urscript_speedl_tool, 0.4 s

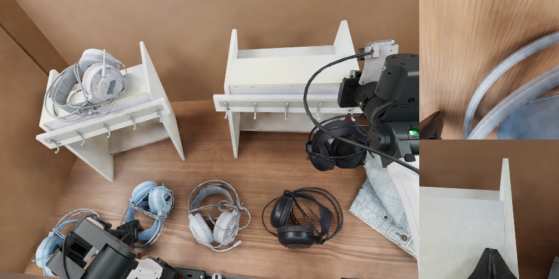R 265 434 429, 6 32 95, 100 -1 -6, 0. L -387 843 155, 23 97 10, -18 -6 98, 77. Camera 859, -14 82 55, 99 17 0

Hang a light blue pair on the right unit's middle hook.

speedl(in_tool([0.000, 0.000, 0.000, 0.00, 0.00, 0.00]), a=5) # right
rq_move(255) # right
speedl(in_tool([0.000, -0.001, -0.006, 0.01, 0.02, 0.00]), a=5) # left
rq_move(161) # left
